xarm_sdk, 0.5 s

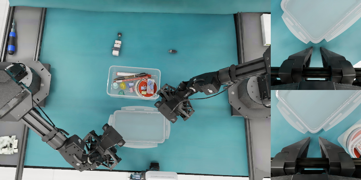R -80 -117 19, -27 31 -91, 68 73 5, 19. L -226 102 20, 31 -27 -91, -67 -74 -1, 17. Camera -237 -1 969, 24 1 -97, 4 -100 0
right.set_servo_cartesian([-79.7, -117.4, 19.2, 177.0, -24.2, 138.3])
right.set_gripper_position(259)
left.set_servo_cartesian([-225.6, 102.2, 20.4, -179.7, -24.2, -42.2])
left.set_gripper_position(228)

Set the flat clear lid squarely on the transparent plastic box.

right.set_servo_cartesian([-86.4, -112.3, 16.6, 177.3, -23.8, 138.1])
right.set_gripper_position(238)
left.set_servo_cartesian([-219.0, 98.9, 17.4, -179.1, -24.2, -42.8])
left.set_gripper_position(219)
